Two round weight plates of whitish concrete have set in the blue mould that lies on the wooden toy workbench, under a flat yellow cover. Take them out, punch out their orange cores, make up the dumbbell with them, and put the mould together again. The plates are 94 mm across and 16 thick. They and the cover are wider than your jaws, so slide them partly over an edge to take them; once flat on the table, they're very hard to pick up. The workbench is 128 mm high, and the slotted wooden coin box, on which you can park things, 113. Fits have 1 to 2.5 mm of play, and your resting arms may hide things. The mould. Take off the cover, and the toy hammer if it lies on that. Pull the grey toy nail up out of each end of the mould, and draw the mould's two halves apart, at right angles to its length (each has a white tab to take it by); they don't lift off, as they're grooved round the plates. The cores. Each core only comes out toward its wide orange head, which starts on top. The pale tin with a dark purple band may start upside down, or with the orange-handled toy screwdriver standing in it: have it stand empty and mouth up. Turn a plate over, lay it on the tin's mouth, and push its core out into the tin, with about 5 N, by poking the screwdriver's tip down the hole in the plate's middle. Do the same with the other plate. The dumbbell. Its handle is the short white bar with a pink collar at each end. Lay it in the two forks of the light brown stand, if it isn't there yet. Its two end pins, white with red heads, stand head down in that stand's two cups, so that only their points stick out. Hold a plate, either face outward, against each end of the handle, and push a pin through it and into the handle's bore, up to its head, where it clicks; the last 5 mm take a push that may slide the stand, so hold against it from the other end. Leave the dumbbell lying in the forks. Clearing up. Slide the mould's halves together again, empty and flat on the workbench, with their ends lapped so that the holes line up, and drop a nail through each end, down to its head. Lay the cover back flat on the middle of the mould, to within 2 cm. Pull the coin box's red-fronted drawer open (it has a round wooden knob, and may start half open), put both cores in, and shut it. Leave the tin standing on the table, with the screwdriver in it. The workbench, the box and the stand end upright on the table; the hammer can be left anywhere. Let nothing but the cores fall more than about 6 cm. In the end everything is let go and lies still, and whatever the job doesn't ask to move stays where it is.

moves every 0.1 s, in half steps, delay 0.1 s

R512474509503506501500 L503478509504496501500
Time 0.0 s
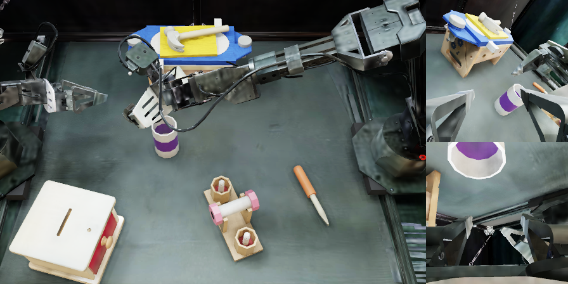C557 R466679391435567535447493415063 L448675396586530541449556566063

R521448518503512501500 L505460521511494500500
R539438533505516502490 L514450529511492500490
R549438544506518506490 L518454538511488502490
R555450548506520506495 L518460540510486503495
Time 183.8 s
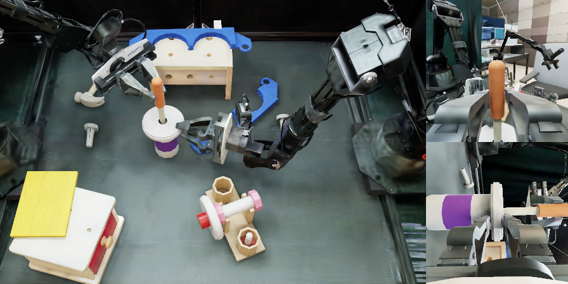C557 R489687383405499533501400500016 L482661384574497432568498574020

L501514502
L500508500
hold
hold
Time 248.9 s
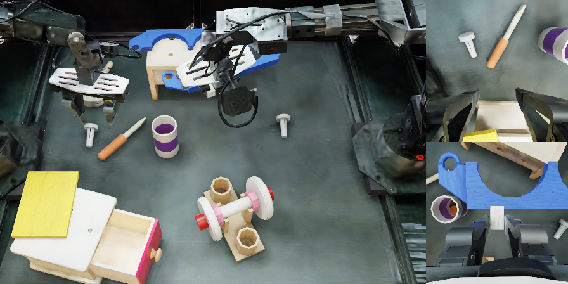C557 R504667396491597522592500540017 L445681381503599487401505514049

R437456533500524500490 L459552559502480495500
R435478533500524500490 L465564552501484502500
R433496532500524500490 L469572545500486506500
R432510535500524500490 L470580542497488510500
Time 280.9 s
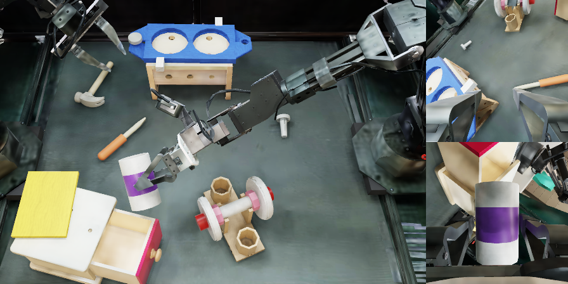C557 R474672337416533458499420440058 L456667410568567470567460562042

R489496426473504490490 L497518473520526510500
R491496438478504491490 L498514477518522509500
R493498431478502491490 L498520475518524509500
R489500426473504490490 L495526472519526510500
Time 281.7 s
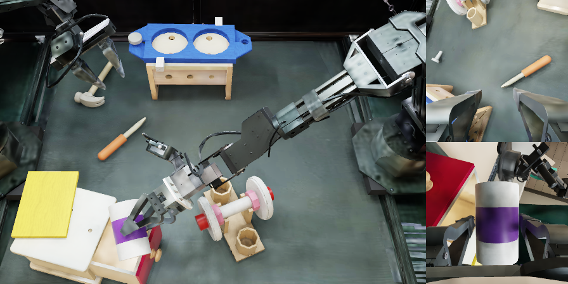C557 R471675314418531453482406469058 L453675401549581467586459530042

R495506436478502493490 L496530476519526510500
R492512435474504492490 L495536474521530512500
R492502458470504492490 L494544470524536515500
R495488480468500492490 L493548468525536517500
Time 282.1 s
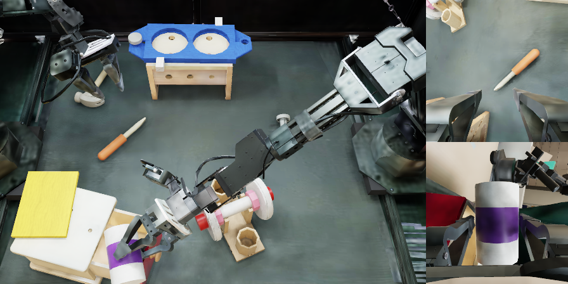C557 R471678304419530450474404486058 L452681397538587470592463509042

R494478500466500495490 L494548470525536517500
R489478512469500496490 L495548472524538515500
R491480516469500496490 L495550472524538515500
R493484515470500494490 L493550473527536516500
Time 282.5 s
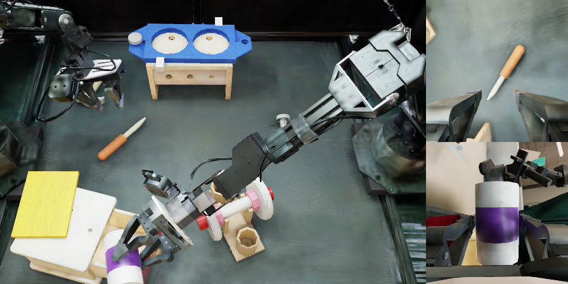C557 R470676304420522444468406508058 L451688392524594476594472482042

R496486512468498494490 L493552473527536516500
R496486512468500494490 L493550475525536517500
R497486516466500493490 L494550477525536517500
R497488520463500492490 L495550479526536514500
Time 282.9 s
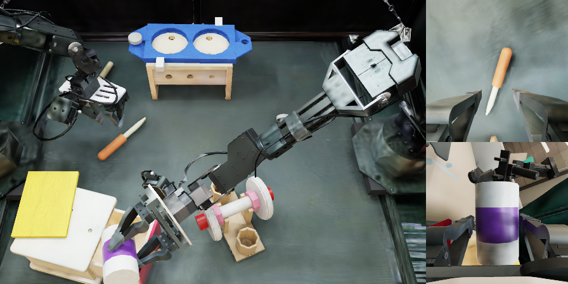C557 R469673305421514440463412529058 L450697387510599487589485457042

R497490522463500492490 L496550482526536514500
R497492522468500492490 L496548489522532514500
R498494518476500493490 L498538494516522509500
R499496515483500495490 L499532498510512505500
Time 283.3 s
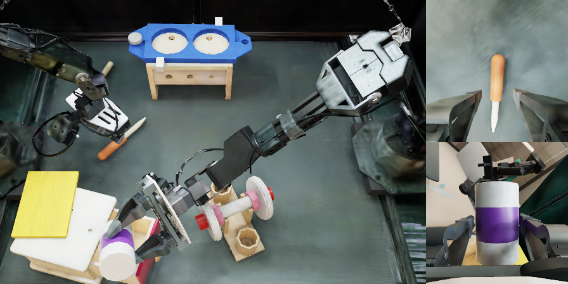C557 R468671308421505438458422547058 L449704384501600498580498440042

R500498513486500496490 L499528498505504502500
R501498510489500498490 L500526500
R501498510490500497490 L500522500
R500498511490500497490 L499522498
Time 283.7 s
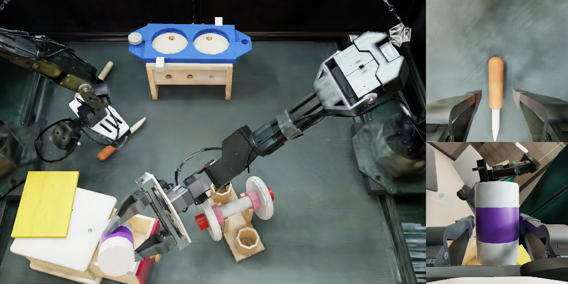C557 R468671309422502438456428553058 L449708384501600500579499438042

R500500511490500497490 L500520500
R500498513490502497490 L502520499
R501496510 L500516500
R501498508 L499510498
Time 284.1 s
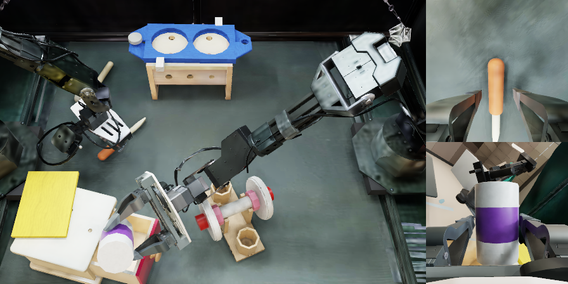C557 R467671310422500438455432557058 L449711384501600500579499438042

R502500506 L499506498
R502500506 L500504500
R502500506 L499504498
R502500506 L497506499
R502500506
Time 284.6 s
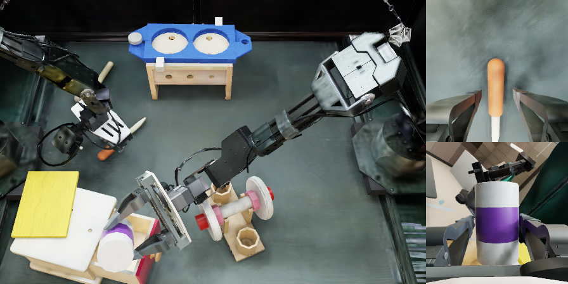C557 R468671310422500438454432558058 L449711384501600500579500438042

R501496502
R500494500
R501494502
R500494500
R500494500
R500496500
R500496500
R498496501
R500496500
R500496500
R500496500
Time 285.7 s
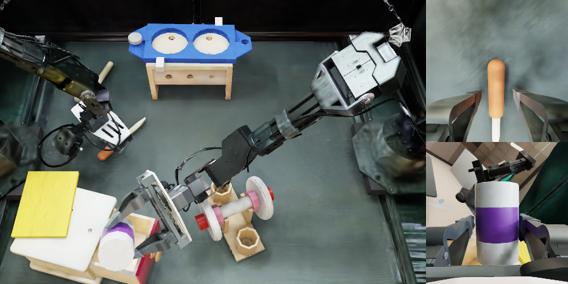C557 R468671310421500438455432558058 L449712384500600501579500438042

R500496500
R500496500
R500496500
R500496500
R500496500
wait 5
R503472508502496499490
R505442513503494497490
R514440540504490494490
R521456560506488494490
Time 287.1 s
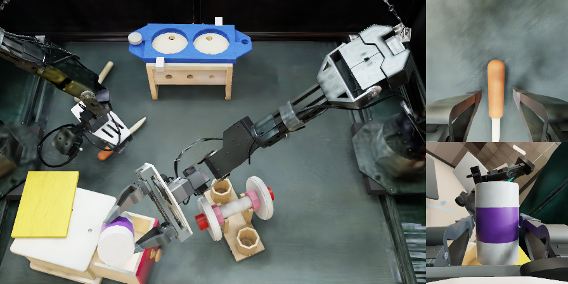C557 R469663312424501435452432555058 L449712384500600501579500438042

R524478568507488491490
R527496571507488491490
R531510570507486491490
R531520565507486491490
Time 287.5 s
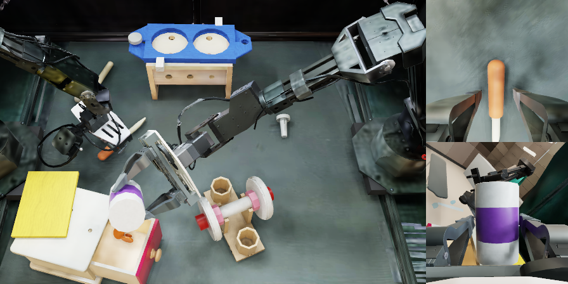C557 R473660325430507429445432548058 L449712384500600501579500438042

R530538562507488489490
R527550560507488489490
R526558555505486490490
R516546533533484527490
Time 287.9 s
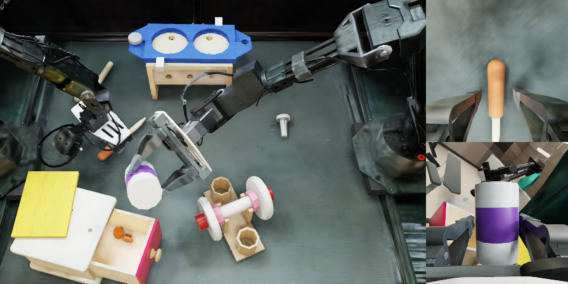C557 R478664336436513424440431540058 L449712384500600501579500438042

R507538513560484562490
R502532499573482580490
R500528494576482584490
R498526494577482585490
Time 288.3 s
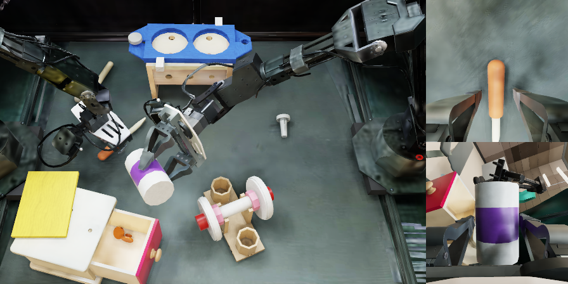C557 R480666339437514423481402497058 L449712384500600501579500438042

R496522495575482588490
R496520495575482588490
R496518495575482588490
R496514495575482588490
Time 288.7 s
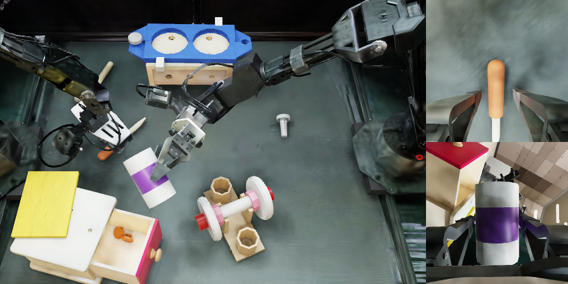C557 R480667339438515423541423452058 L449712384500600501579500438042

R494514496576482590490
R496510495576482590490
R497508492575482588490
R505532509548484551490
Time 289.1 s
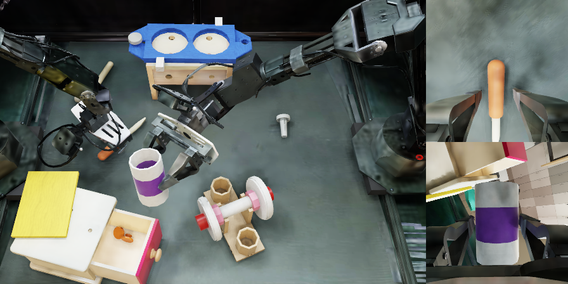C557 R479668340438515423576492436058 L449712384500600501579500438042

R515556524521486512490
R518572538506488492490
R515590550504490486490
R516592545503488484490
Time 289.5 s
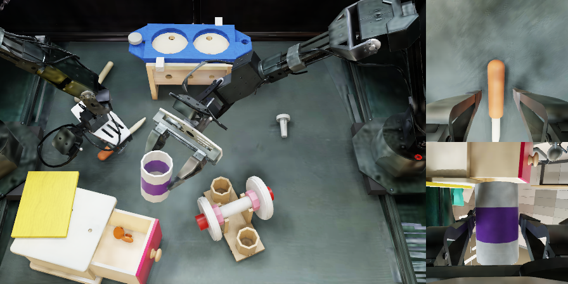C557 R483676345444520420582505443058 L449712384500600501579500438042

R513588538504488486490
R508582529502490489490
R504576524502492489490
R504568518502492489490
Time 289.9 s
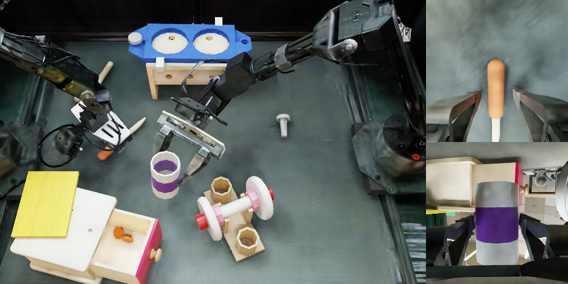C557 R485687351451525417586503450057 L449712384500600501579500438042

R503560514500494489490
R500546511499498492490
R499542503497500492490
R496538501498502494490
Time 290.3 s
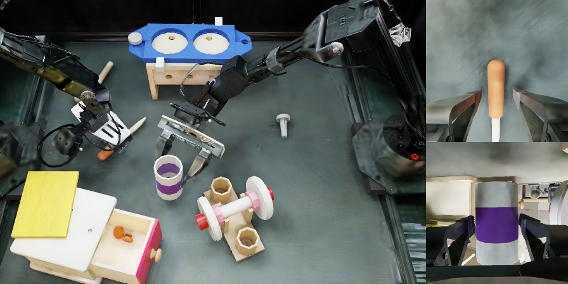C557 R486693353455528415588502453057 L449712384500600501579500438042

R497538499498502494490
R497536499496502495490
R496536499496504495490
R496536501495504493490
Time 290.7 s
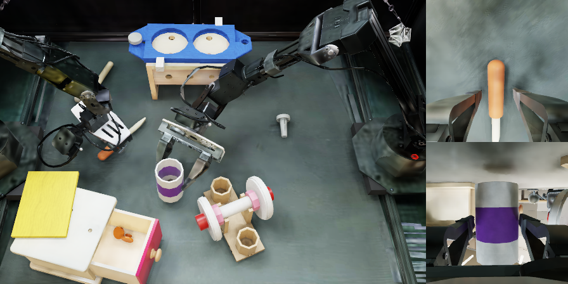C557 R486697353455528415589502454057 L449712384500600501579500438042

R496532501496504495490
R496528499498502494490
R494520500496502495490
R496520499496502495490
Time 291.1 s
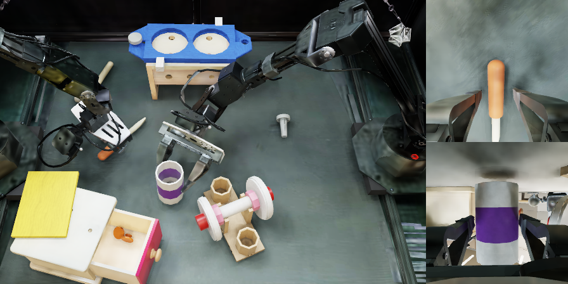C557 R486698353455528415589502454057 L449712384500600501579500438042

R497520499495504493490
R498518501497504492490
R498518501497504492490
R499516498498502494490
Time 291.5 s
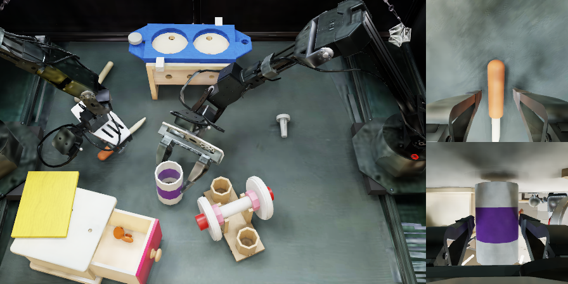C557 R486699353455528415588501453057 L449712384500600501579500438042

R498510501
R497504499
hold
hold
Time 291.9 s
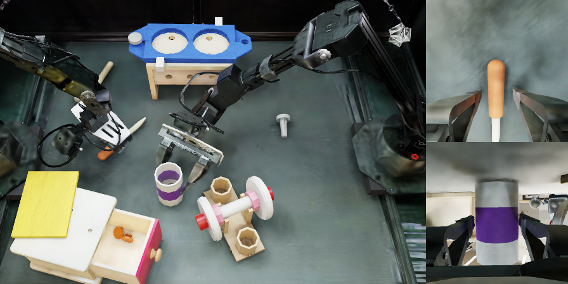C557 R485701353455528416588499452057 L449712384500600501579500438042

hold
hold
R499498498500500500514 L500498500500500500465
R499500498500500500506 L500498500500500500465
R501500497500500500505 L500500500500500500478
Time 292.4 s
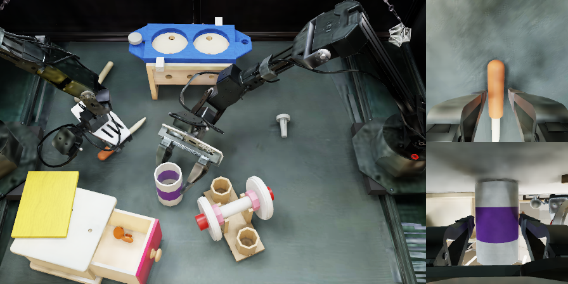C557 R485700353454528416588499452061 L449712384500600500579500438020

L503500501500500500488
L503498501500500500488
L501500502500500500488
R513494519
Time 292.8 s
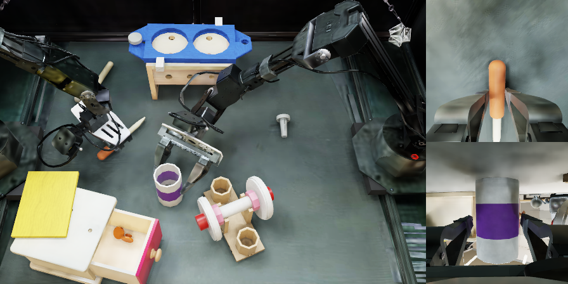C557 R485700353454528416588499452062 L449712384500600500579500438020

R523490536
R531484553 L502472499502498493490
R531476559 L504444499504496486490
R551482550511500496487 L506438498503494473490
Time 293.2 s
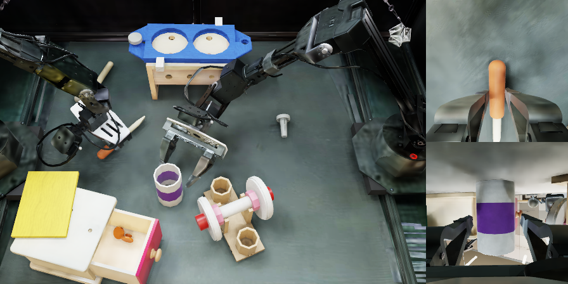C557 R489699359455529416588498452062 L450707384504600501579498439020

R571488539520498491487 L504448494505494466490
R562494525519498489493 L502468493503494473490
R565498522521498488500 L504472492503494473490
R574500525523498486500 L506472492503494471490
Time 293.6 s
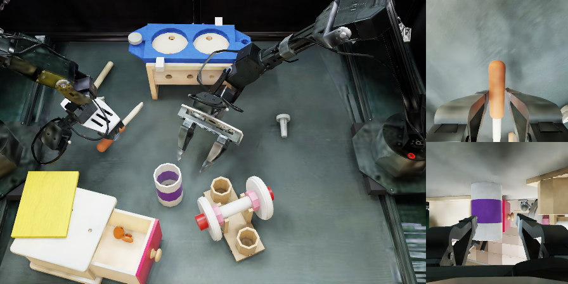C557 R499698365457540419588499453050 L451699384521598504580485442020

R575500527524498485500 L506472492503496471490
R578502528524498485500 L506472492502496470490
R584506528526498484500 L507470491500494470490
R581504525524498485500 L507472491500494470490
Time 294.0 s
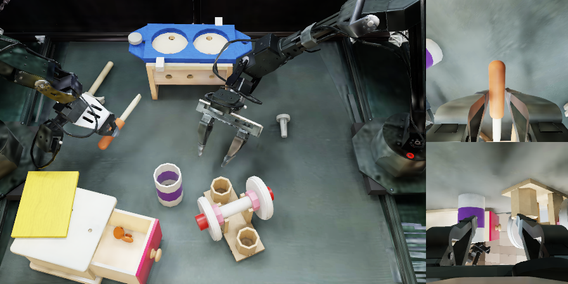C557 R512698369463555426589499454050 L453693383540592507577471444020

R581506527526498484500 L509472488498496471490
R586508527526498484500 L509470490498496469490
R581508525524498485500 L509472490498496471490
R552508516501530460500 L512464487496494465490
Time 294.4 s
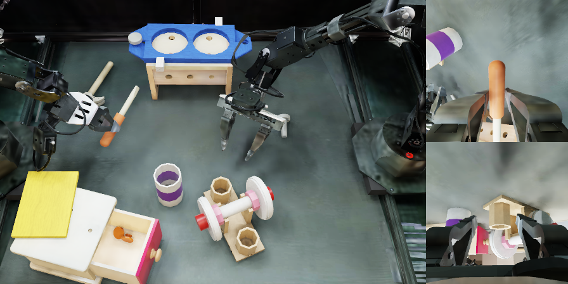C557 R525697373468569435589499455050 L455687381556582507572456446020

R526508508478562438500 L516456484495494461490
R514508504468580426500 L519448483492496458490
R510508503465582425500 L521446482491496456490
R508508504465582425500 L521446482487496456490
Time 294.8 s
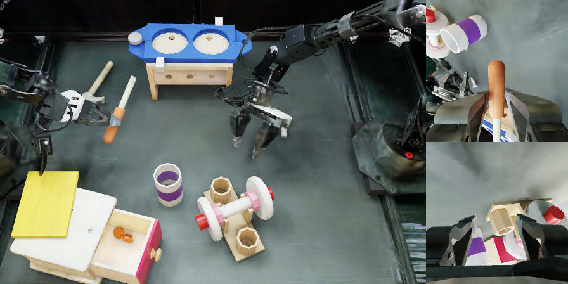C557 R527697374469571437552457426050 L458677379575566507560437450020

R508508504465582425500 L522442479487498456490
R508510504465582425500 L522440479485498457490
R506510504465584425500 L524438479481498458490
R508512504463584424500 L516462486445480470490
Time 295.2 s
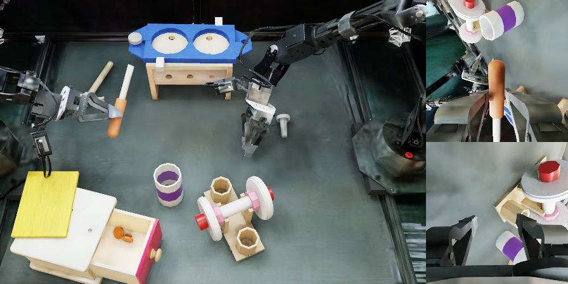C557 R528697373469572437482431430050 L463666375590543503540420456020

R508512504463582426500 L508486493410464485490
R508512504463582424500 L501502497389456497490
R509514501463582424500 L499506498385454498490
R511514500463582424500 L502502499383454499490
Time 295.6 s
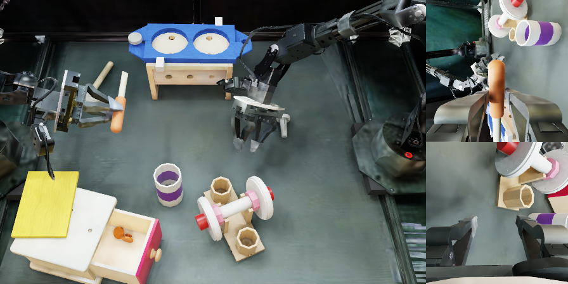C557 R527696374469571437422443474050 L463664374592539502538410521020

R509514501465582423500 L504498501385454498490
R538514512488552447500 L506496500395458497490
R567514523513520470500 L509490501407462494490
R575510527524502483500 L509492501422470496490
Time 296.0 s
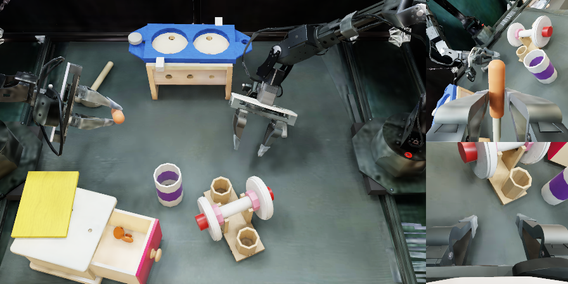C557 R532697375472575440404472511050 L463665374592540502522445581020

R578510534526498484500 L517472494449486486490
R581512537526496483500 L526452489471498476490
R577512539524496485500 L529446486488504470490
R568512550526496484500 L535440479491510469490
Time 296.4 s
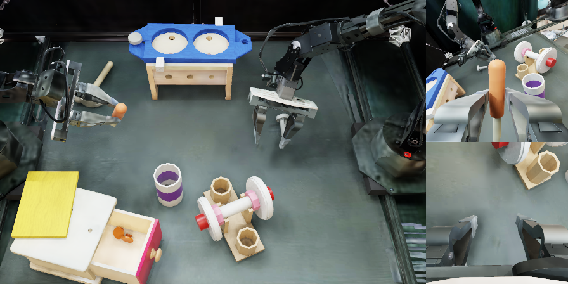C557 R544697380479585452402479506050 L465660372595530500510469595020

R564514562528496482500 L539442473491512469490
R557514560526498483500 L538446476491510474490
R539514569526498483500 L546454469486510477490
R523516579526496483500 L554460460479512478490
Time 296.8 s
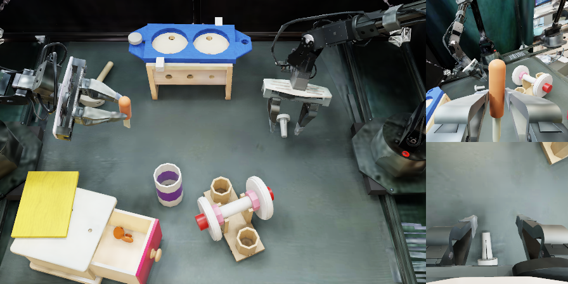C557 R552698391487593466401487503050 L471652368599515493511475596020

R511514579524496483500 L554466456480512479490
R505528568522496484500 L558484454480514484490
R503538556521496486500 L556496455478514486490
R499540547519496489500 L552502461479512488490
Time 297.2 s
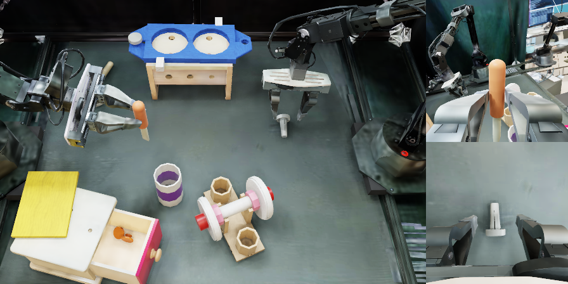C557 R554701402495598479400495501050 L480650360599506484516487598020

R501536538516496490500 L542500464481510490490
R499526526511496494500 L529496475489508493490
R499524515507496495500 L520502485492504494490
R501526508 L516510490492502496490
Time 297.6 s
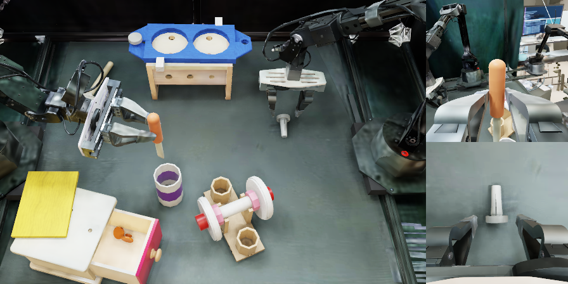C557 R554705406499599485400499500050 L485652356598502480520494598020

R499526504 L513512489492504496490
R501524504 L509510490495504498490
R503524501 L508510493495502498490
R504524501 L509510495
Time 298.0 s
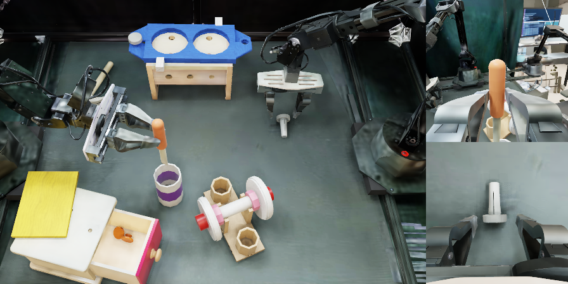C557 R553708407498599486400498500050 L486655355598501479521497598020

R506526500 L508510493495502498490
R508524499 L506510494495502498490
R508520499 L504504494
R509516497 L502498495
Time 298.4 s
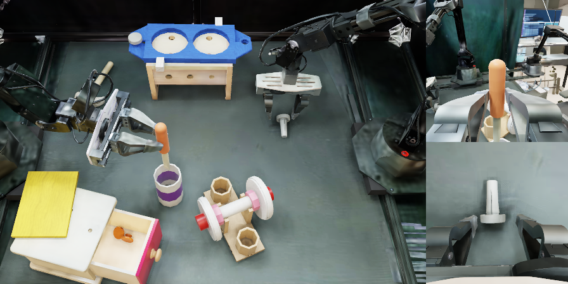C557 R552709407498599487400498500050 L487657354598500478522499598020

R510514499 L501498496
R509514497 L501496497
R509514497 L501496496
R509514497 L501498496
R508508497 L501498496
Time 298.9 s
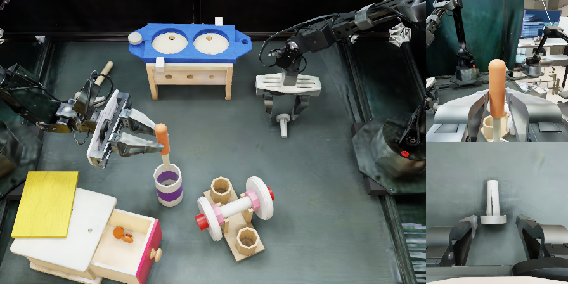C557 R553710407499599486400499500050 L487657354598500478522500598020

R506504498
hold
hold
hold
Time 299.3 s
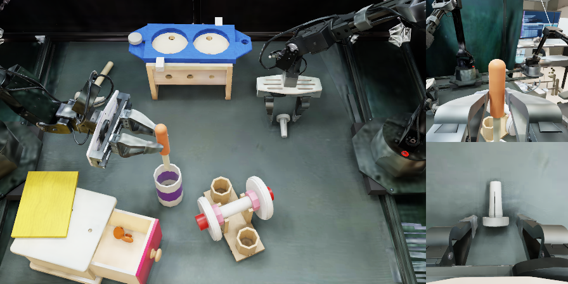C557 R553711407500599486400500499050 L487657354598499478522500598020

hold
R500500500500500500468
R500500500500500500468
R500500500500500500481
R500500500500500500487
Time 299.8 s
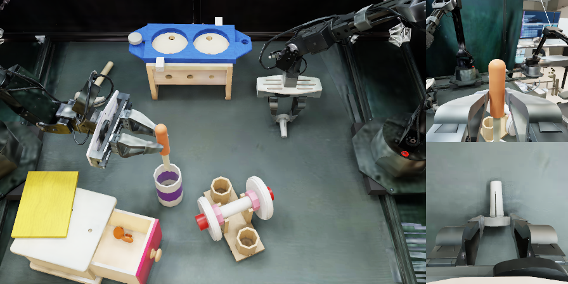C557 R553711407500599486400500499031 L487657354598499478522500598020

R501500502500502500487
R500502500500500500487
R501472502505498502490 L501508502500502500490
R499440503510498503490 L503514501500504500490
R496444501508498504490 L501512502
R493436505518492509490 L499514504500504500490
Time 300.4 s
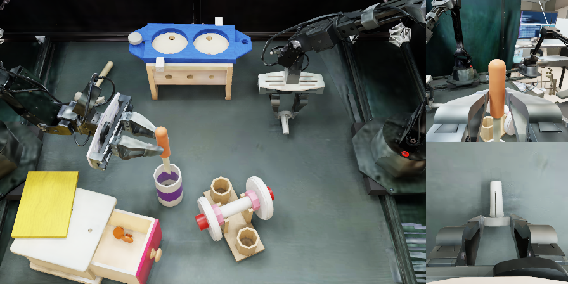C557 R554705407500599489400500497031 L488658353597499476524500597020

R487424511528488513490 L500522506
R488438508525490510490 L499516509
R493438509525490510490 L498518507503502501490
R494430513529488511490 L498524505501504502490
